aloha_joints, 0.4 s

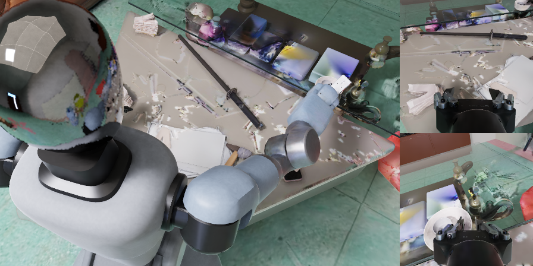R joints -2 69 -2 12 62 -13 13, 799 -532 94, 70 -34 -62, -56 -81 -18, 25. L joints -4 -10 67 -115 -74 19 -6, 457 238 170, 55 -38 -74, -57 -82 0, 80. Camera -194 -249 1163, 51 16 -84, 29 -96 0
[-0.068, -0.178, 1.168, -1.999, -1.290, 0.329, -0.096, 0.77, -0.030, 1.197, -0.040, 0.201, 1.081, -0.230, 0.234, 0.25]

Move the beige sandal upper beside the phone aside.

[-0.068, -0.178, 1.168, -1.999, -1.290, 0.329, -0.096, 0.77, -0.078, 1.164, -0.024, 0.315, 1.102, -0.265, 0.290, 0.25]
